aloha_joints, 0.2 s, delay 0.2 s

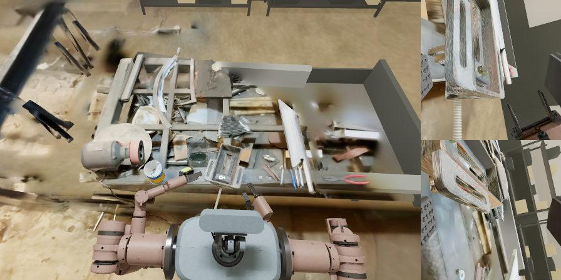R joints -78 64 -4 -104 106 -66 -153, 354 -132 123, 90 40 -16, 27 -21 94, 82. L joints 81 97 -91 -96 -64 66 -5, 429 146 122, 49 -85 -19, -16 -30 94, 82. Camera -89 38 1318, 54 3 -84, 4 -100 -1
[1.419, 1.685, -1.585, -1.673, -1.119, 1.155, -0.083, 1.00, -1.357, 1.120, -0.077, -1.819, 1.846, -1.157, -2.674, 1.00]

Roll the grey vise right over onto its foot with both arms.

[1.429, 1.662, -1.554, -1.661, -1.150, 1.118, -0.092, 1.00, -1.372, 1.204, -0.133, -1.743, 1.801, -1.242, -2.683, 1.00]
